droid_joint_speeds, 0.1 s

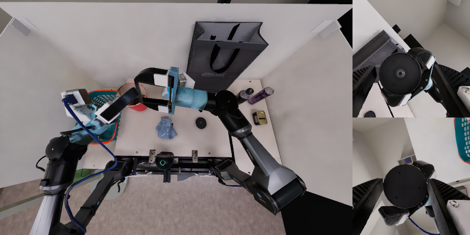R joints 27 85 -79 93 53 16, 273 80 420, 16 99 3, -32 8 -94, 74. L joints -3 51 -51 -97 45 41, 262 102 431, 66 -74 15, -55 -33 77, 93. Camera 110 -25 690, 28 0 -96, 1 -100 0

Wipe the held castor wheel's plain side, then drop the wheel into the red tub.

[0.00, 0.00, 0.00, 0.00, 0.00, 0.00, 0.42, -0.01, 0.00, 0.00, 0.00, -0.01, -0.01, 0.00]
